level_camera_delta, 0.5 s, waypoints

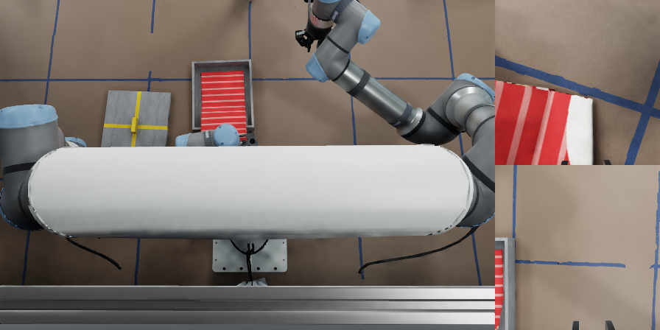R 202 1300 724, 0 100 -1, 100 0 4, 27. L -77 1561 406, 0 100 0, 31 0 -95, 36. Camera 1602, -1 97 24, 100 1 0

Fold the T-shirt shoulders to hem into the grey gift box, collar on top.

R500500500500500500499 L500517499500500500501
